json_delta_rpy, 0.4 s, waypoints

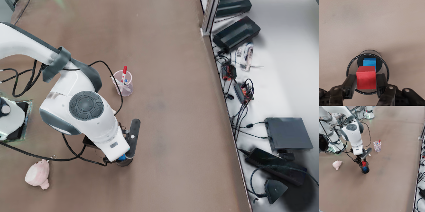R 508 -191 117, 0 1 -100, -19 -98 -1, 35. Camera 648 -402 863, 3 45 -89, 100 -7 0

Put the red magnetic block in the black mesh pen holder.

{"arm": {"position": {"x": 2.6, "y": -2.0, "z": -40.8}, "rotation": {"roll": -0.4, "pitch": 0.0, "yaw": 0.0}, "grip": 0.00}}
